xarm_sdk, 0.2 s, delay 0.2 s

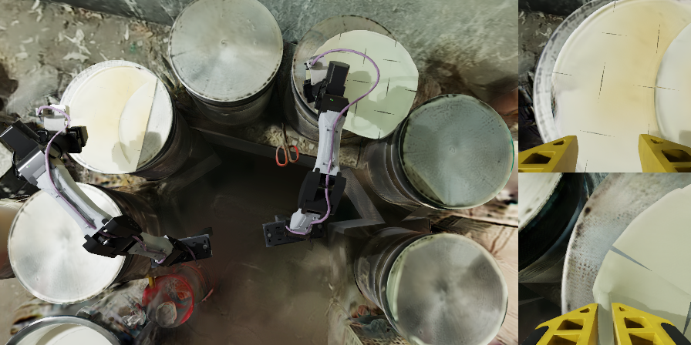R 468 -328 947, 57 9 -81, 13 -99 -2, 9. L 420 399 1043, 57 -11 -82, -19 -98 0, 39. Camera 132 -79 2111, 7 -3 -100, -17 -98 2
right.set_servo_cartesian([468.4, -327.8, 947.3, -178.9, -35.5, 6.9])
right.set_gripper_position(78)
left.set_servo_cartesian([420.4, 398.6, 1043.2, 179.8, -35.2, -10.9])
left.set_gripper_position(354)

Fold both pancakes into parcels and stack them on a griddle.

right.set_servo_cartesian([454.1, -310.7, 927.3, -179.7, -33.9, 15.1])
right.set_gripper_position(0)
left.set_servo_cartesian([416.3, 400.7, 1036.5, 179.0, -34.0, -10.2])
left.set_gripper_position(360)
